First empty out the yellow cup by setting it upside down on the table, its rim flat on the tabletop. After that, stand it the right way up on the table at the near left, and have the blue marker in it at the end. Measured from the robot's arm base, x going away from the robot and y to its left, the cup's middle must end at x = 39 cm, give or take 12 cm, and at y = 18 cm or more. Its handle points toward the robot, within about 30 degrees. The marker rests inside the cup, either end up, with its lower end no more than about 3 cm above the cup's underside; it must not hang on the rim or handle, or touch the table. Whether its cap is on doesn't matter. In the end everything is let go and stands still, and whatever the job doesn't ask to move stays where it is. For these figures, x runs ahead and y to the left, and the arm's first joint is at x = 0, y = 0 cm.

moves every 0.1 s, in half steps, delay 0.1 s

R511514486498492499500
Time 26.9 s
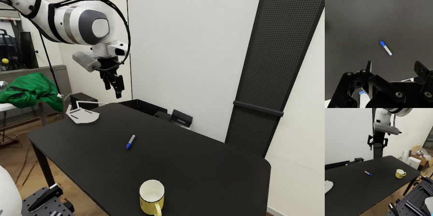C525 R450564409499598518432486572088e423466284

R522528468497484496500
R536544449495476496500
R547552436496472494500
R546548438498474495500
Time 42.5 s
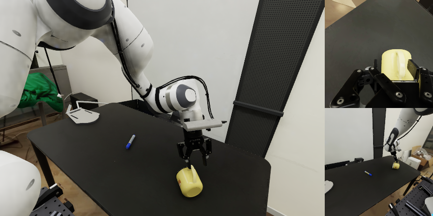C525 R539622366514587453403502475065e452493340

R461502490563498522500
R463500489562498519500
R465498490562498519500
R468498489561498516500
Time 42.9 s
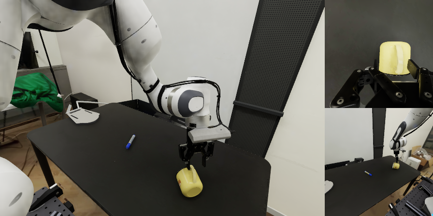C525 R538623367505598480403500475065e457485329

R472496489561498516500
R476496486560498514500
R479496483558498513500
R483498481556500509500
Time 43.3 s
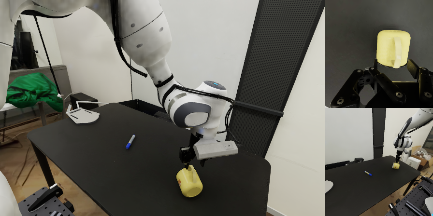C525 R536623369496600507403497475065e461482320

R484500479552500507479
R484504479550500507479
R480506477543500508483
R482508478539500508493
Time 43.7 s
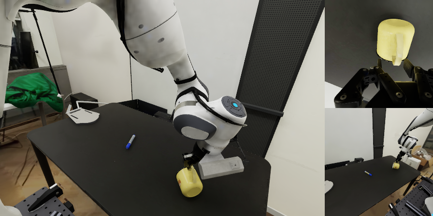C525 R536623370488592537403498474047e467481313

R484516479529500505500
R483526481520500501500
R485530481513502500500
R484528483507502499500
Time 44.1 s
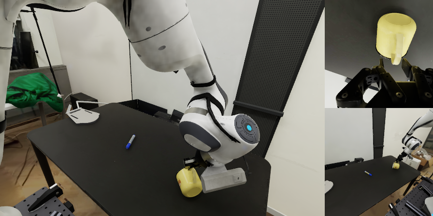C525 R535623369485585551404499474044e470481309

R486524482
R489518481
R490516480
R491514478
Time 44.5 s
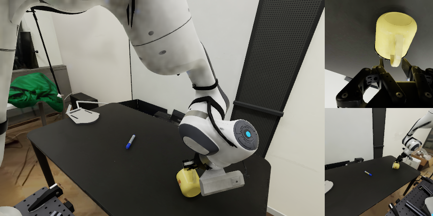C525 R534624370484584553404499473044e471482310

R493514479
R491514478
R492512480
R495508487
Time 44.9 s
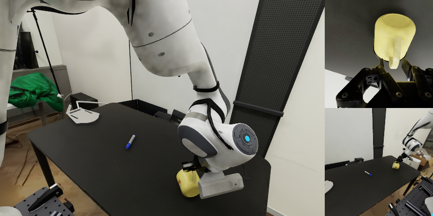C525 R534625368485583554403499474044e471482309

R499502493
R504500497
hold
hold
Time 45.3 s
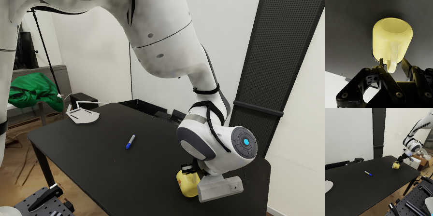C525 R533626367485583553403499474044e471482309

hold
R499496502
R499496502
hold
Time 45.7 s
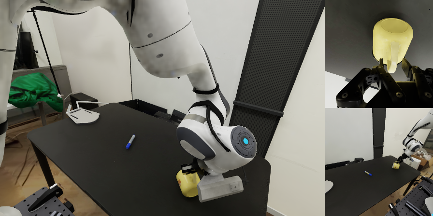C525 R533626367486584553403500474044e471482310

hold
hold
hold
hold
hold
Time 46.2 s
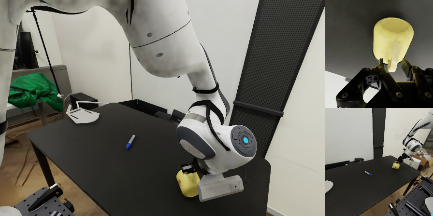C525 R534626367486584553403500474044e471482310

hold
hold
R497500501499500502460
R497500501499500502460
R497500501499500502460
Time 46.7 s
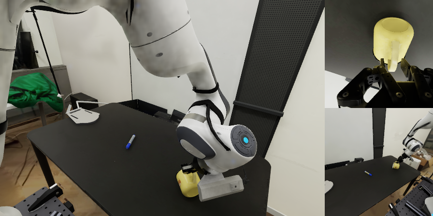C525 R534626367486584553403500474035e471482310

R498500499499500502470
R498500499499500502480
R498500499499500502486
R498500499500498500486
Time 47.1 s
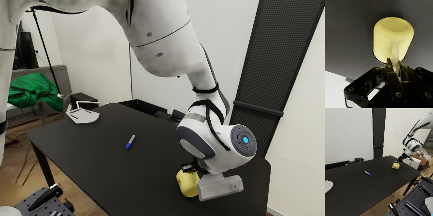C525 R533626367486584553403500475014e471482310

R498500499500498500486
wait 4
R498490499495498497490
R498480499490498497490
R497472501481498493490
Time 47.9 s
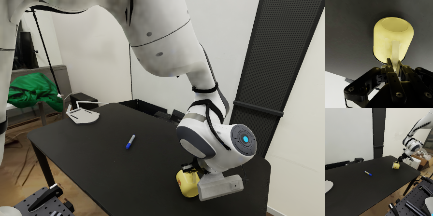C525 R533626367485584552404499474014e470482310

R499468502475498488490
R497466501466498483490
R495468502459496480490
R495474502455496478490
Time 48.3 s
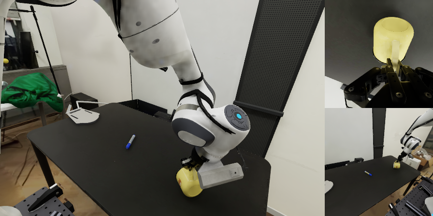C525 R533622367488591539405500470014e465479310

R495478502454496475490
R497486501454498475490
R500492500452498475490
R503500499452498475490
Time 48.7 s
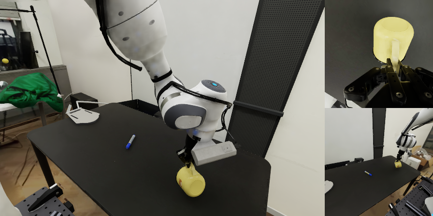C525 R531619367495598517406501466014e459477312

R504506502455496474490
R503512504454496475490
R505520504453496477490
R512526508451496478490
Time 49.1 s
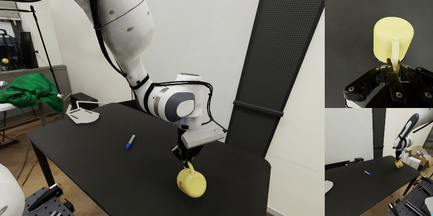C525 R528619366509599490408504461014e453477317

R519530511450496476490
R523536516448494475490
R523542516446494474490
R523546518446494474490
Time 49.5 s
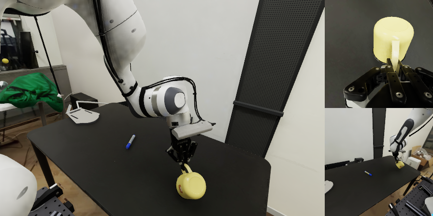C525 R526621365518593469410503457014e450480325

R524550519447492472490
R523556520447492472490
R523560520447492472490
R523562522451492474490
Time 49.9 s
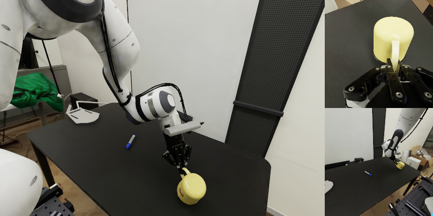C525 R525628364530577444412501453014e446492340

R522560524454492475490
R520550523467494482490
R518544522474496485490
R515538519479496488490
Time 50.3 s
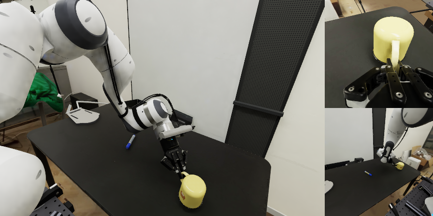C525 R526635365539561431414499450014e443505352

R514534518482498491490
R510530516486498493490
R506532516489498495490
R504534515491498496490
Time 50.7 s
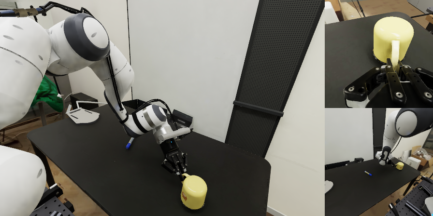C525 R528638365543553427414498449014e442513356

R500534513493500497490
R500532513495500497490
R498528513496500498536
R498522513496500498536
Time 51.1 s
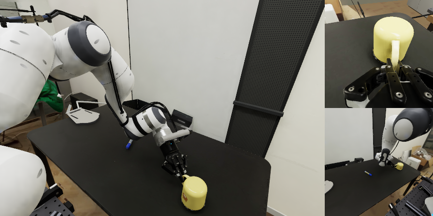C525 R528640366544551426415498448014e442516358

R497520512498500499535
R497518512498500499525
R497520512498500499515
R497518510498500499506
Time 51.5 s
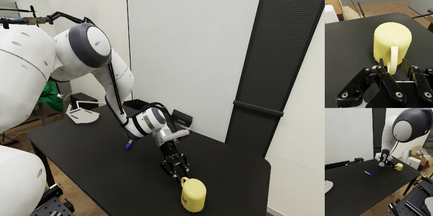C525 R528640366544550426415498448047e442517358

R499516506
R503510504
R504504500
hold
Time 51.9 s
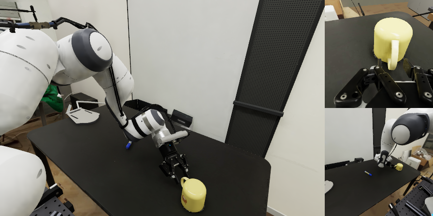C525 R527643367545549425415498448050e442520359

hold
R498496499
R496496500
R494498499
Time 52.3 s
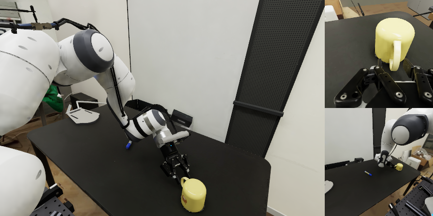C525 R528643367544549425414498448050e443520359

R494496499
R496496498
R496496498
R498496499
R496496498
R497496496
R497498496
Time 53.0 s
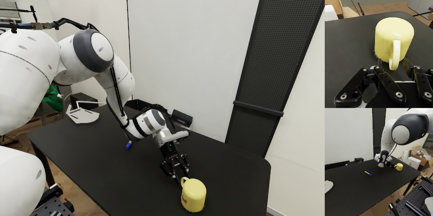C525 R528643368544549425414498448050e443520359

R497498496
R497500496
R497500496
hold
hold
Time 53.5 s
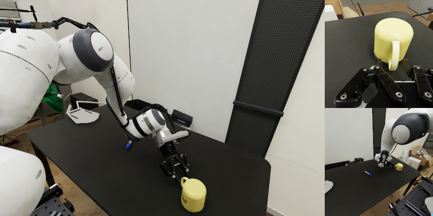C525 R528643367544549425414498448050e443520359

hold
hold
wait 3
R502502501502500501460
R502502501502500501460
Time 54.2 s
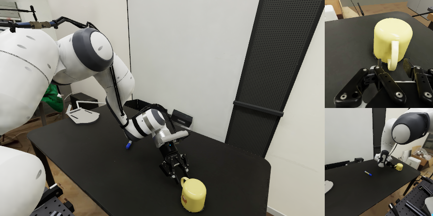C525 R527642367544549425414498448048e443519359

R502502501502500501460
R502502501502500501464
R502502501502500501474
R502502501500500500484
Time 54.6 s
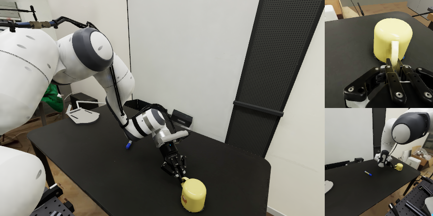C525 R527642367544550425414498448015e443519359

R503502499500500500486
R503502499500500500486
R503502499500500500486
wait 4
R502490501505500503490
R502476501511500505490
R500462500520500510490
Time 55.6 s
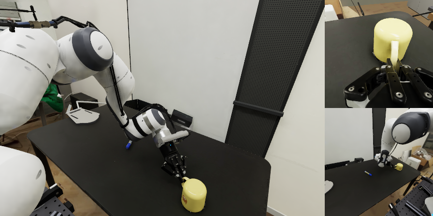C525 R528642367544550426415498448014e443518358

R498448499524500514490
R495436497533500518490
R492428494538500523490
R488426492543500525490
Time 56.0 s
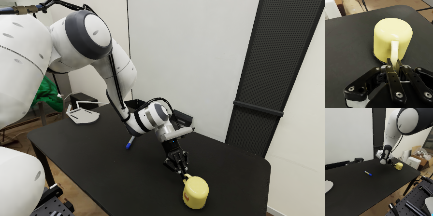C525 R529638369542562433415501448014e445509353

R486426489546500529490
R481430489550502531490
R477436489550502531490
R473444491551502532490
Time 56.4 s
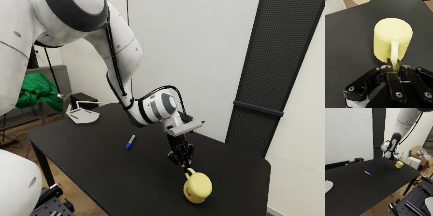C525 R531628368534580450415503447014e449493340

R473450496551502532490
R474456499551500532490
R477460502550500531490
R479464501550500531490
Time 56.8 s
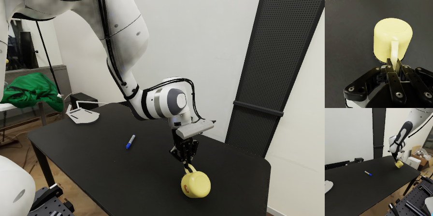C525 R530622368521594473414504449014e452482326

R481468502550500529490
R485474504550498529490
R487480505551498527490
R488486506549498526490
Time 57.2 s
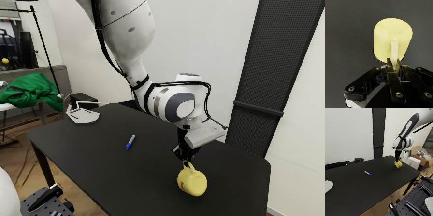C525 R529619368509599495413505450014e455477315

R490490506550498524490
R491496509550498524490
R492502512550496524490
R490508515548496525490
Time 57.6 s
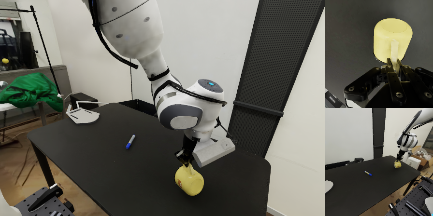C525 R529618366495597523412507452014e458475309

R493512519548496525490
R497518525542496523490
R501522530537496520490
R505526536529496514490
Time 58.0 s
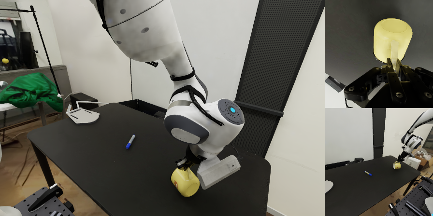C525 R527620364485590542412507453014e463476306

R508528539523498511490
R507520541516498508520
R508510539513498506520
R508502537511498505520
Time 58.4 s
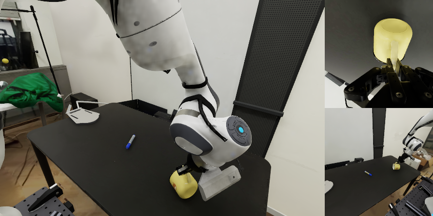C525 R526624364481586547412506453018e467479306

R509498536512498503511
R507498532512498503500
R505498531511500505500
R506502525509500504500
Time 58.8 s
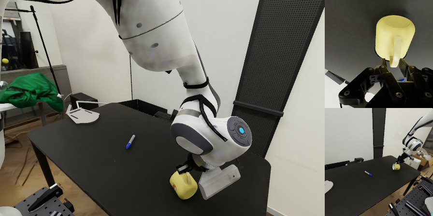C525 R527623366481585549412507453034e468479307

R506504516
R505504509
hold
hold
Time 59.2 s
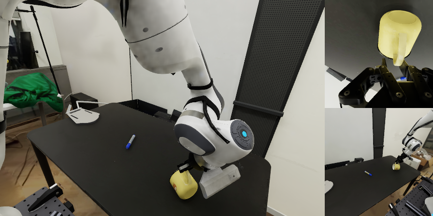C525 R528624369479583552412507453034e470481308

hold
R496490498495500497531
R497482496491500496531
R497480496482500491527
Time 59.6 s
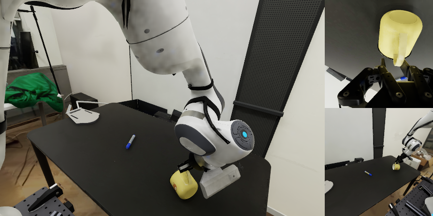C525 R528624369479583552412507453042e470481308

R496480494475502488518
R495482493462502482508
R491486491455502478500
R489488486450504476500
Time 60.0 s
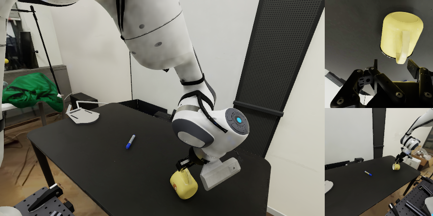C525 R529623370483589543413507452065e467480309

R488488483449504473500
R489488481447506472500
R492488480448506470500
R494488484450506469500
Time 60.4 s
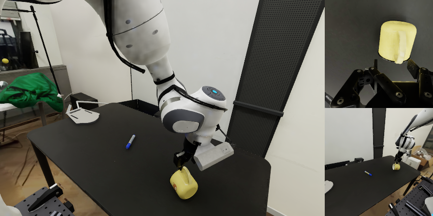C525 R528623370493598518413503450065e461479313

R495488487451506467500
R496490489453506468500
R496492489452506470500
R502496492450506469500
